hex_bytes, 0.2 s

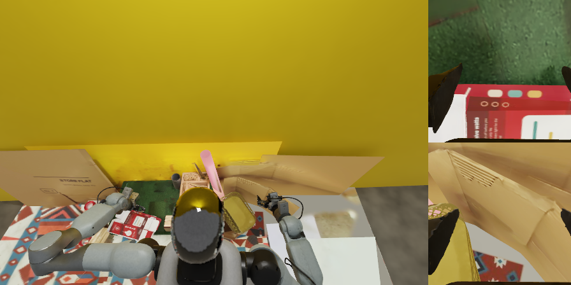R 309 1149 504, -18 57 80, 98 0 22, 92. L -499 1308 471, 5 97 22, 96 1 -27, 90. Camera 1322, 0 79 62, 100 0 0

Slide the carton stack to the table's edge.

8008008008008008000007EE7FC8067F981B800059
